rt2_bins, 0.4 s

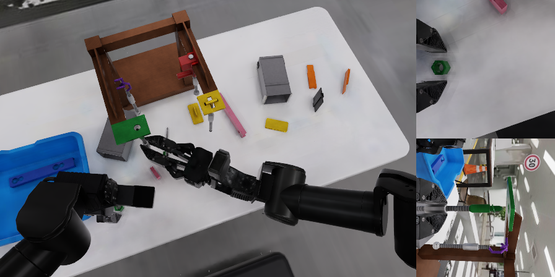R 490 78 156, 69 73 0, 73 -69 0, 13. L 406 209 24, 1 1 -100, -93 38 0, 41. Camera 227 17 817, 33 -11 -94, -32 -95 0

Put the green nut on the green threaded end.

0 128 128 128 128 128 128 255 128 128 122 128 128 126 255
